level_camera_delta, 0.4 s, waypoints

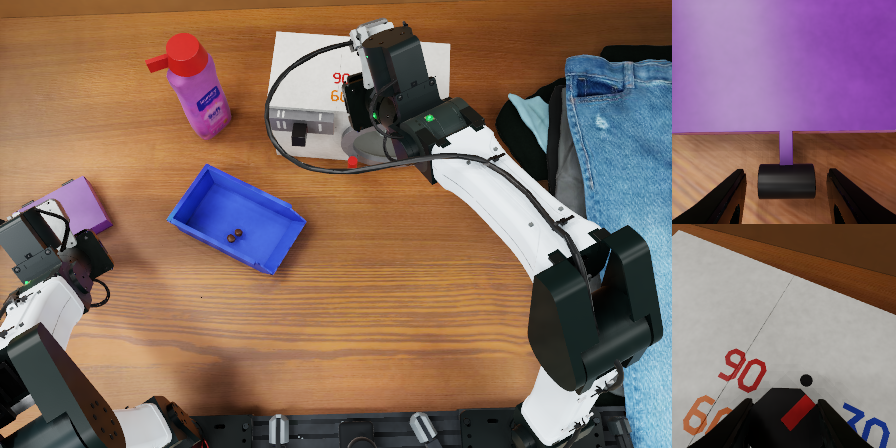R 42 708 461, -26 65 71, 94 0 35, 30. L -406 860 247, -30 83 46, 85 1 53, 39. Camera 894, 0 95 33, 100 0 0

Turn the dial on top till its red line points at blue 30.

R501498502500531499493 L500500500500500500501
